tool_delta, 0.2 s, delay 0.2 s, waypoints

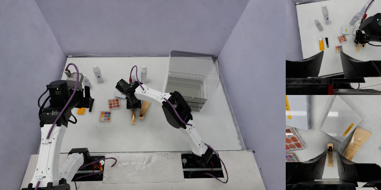R -44 924 472, 0 96 29, 100 0 2, 32. L -279 699 415, 13 57 81, 99 -1 -15, 60. Camera 940, 1 85 52, 100 -1 0

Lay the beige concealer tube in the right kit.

R509498480500501500499 L500500500500500500501
